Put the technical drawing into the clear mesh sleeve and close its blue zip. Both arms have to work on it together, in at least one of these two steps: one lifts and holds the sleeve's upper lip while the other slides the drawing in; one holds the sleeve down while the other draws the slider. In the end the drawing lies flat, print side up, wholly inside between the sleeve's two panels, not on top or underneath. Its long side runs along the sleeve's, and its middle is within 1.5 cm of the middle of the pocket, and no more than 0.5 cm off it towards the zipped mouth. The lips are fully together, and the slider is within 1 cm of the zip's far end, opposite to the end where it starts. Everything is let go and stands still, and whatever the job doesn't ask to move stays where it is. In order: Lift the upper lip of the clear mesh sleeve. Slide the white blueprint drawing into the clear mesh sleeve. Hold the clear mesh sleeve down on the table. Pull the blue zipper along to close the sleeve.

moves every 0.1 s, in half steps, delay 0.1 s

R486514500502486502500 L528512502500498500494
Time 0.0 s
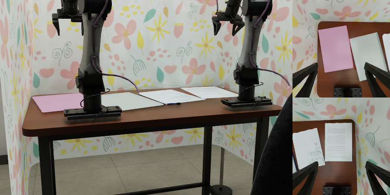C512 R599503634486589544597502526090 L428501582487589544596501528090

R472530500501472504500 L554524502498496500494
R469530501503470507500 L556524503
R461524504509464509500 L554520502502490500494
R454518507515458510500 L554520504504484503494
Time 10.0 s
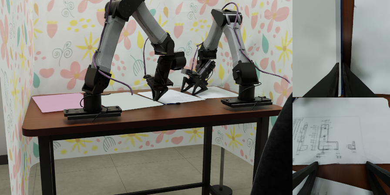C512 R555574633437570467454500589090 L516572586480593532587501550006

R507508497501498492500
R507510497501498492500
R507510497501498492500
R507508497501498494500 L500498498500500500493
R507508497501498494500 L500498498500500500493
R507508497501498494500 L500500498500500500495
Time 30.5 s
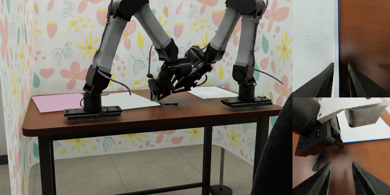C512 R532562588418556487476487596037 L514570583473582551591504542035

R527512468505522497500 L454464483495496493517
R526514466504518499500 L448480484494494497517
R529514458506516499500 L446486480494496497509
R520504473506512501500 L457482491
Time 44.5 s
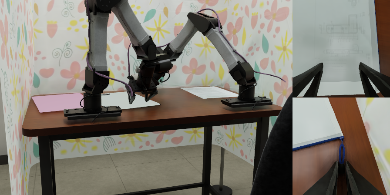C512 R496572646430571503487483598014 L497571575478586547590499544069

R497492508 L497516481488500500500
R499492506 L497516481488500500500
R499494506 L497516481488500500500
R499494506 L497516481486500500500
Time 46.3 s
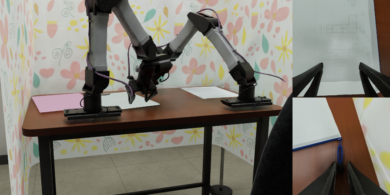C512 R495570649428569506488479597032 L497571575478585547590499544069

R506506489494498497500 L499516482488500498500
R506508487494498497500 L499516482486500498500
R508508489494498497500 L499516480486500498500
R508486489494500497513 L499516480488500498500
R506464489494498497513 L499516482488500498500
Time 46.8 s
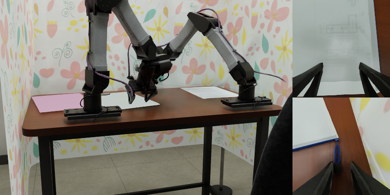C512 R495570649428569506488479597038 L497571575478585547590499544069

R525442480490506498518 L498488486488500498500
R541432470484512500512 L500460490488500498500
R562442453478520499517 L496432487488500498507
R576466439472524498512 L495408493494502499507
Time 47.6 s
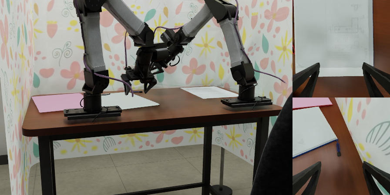C512 R509548642426566515505484599079 L493559570479590538589502545082

R528520464480510497511 L487446508508504501507
R526522464482510497511 L490448511510504500507
R530526460482508497506 L492446511512504498500
R526522462484508498500 L494448513512504498500
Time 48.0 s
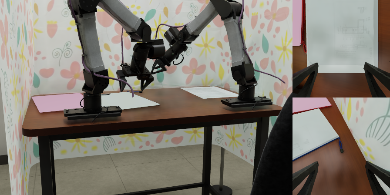C512 R513546639427566516510487599089 L490556568478590536589504545088

R521520467484506498500 L494452513512504500500
R519522469484506498500 L496456516512504500500
R519524469484506496500 L496456516512504500500
R521526467484506496500 L496454516512504498500
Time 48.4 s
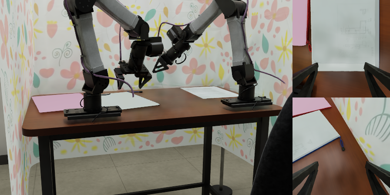C512 R515544637426565518514488598089 L488555566477590536589505545088

R517528468484504496500 L499456518512504498500
R513530472486502496500 L501460520512504498500
R510532475487500494500 L505464521512504498500
R508534477487500494500 L509464522513504496500
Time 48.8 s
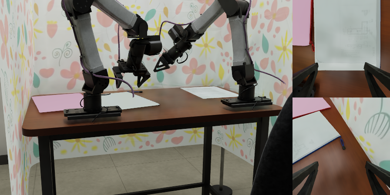C512 R516544637426565519516489598089 L487553566476590535589505545088

R508534477487498494500 L508464524515504496500
R508534477487498494500 L508464524515504496500
R508532477489498494500 L507468521512504498500
R505526481490498496500 L502478516510502502500
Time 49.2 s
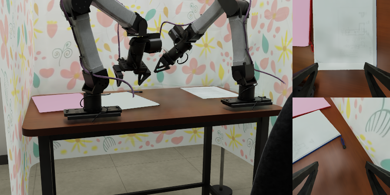C512 R517545636427566518516491598089 L489550567480590538590501544088

R502518486492498497500 L498490512508500503500
R499510492 L495496505
R499506494 L497498504
R499504496
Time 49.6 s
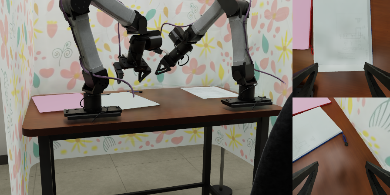C512 R518547635428568517517493598089 L488549568478589541590501544088

R496504497
R498504500
R498504500
hold
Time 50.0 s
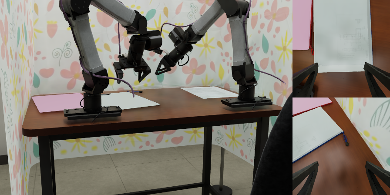C512 R518547634428568516516494599089 L488549569478588542590501544088

hold
hold
hold
hold
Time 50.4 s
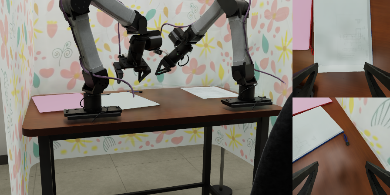C512 R518548634428568516516494599089 L488549569478588542590501544088

hold
hold
hold
hold
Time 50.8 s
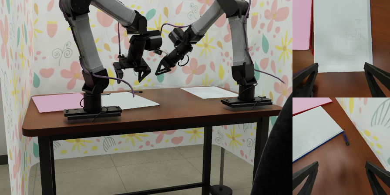C512 R518548634428568516516494599089 L488549569478588542590501544088

hold
hold
hold
hold
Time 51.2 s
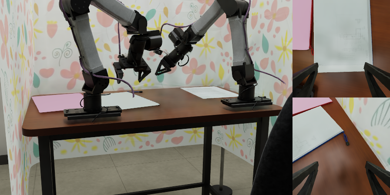C512 R518548634428568516516494599089 L488549569478588542590501544088

hold
hold
hold
hold
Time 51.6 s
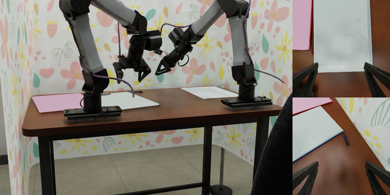C512 R518548634428568516516494599089 L488549569478588542590501544088

done
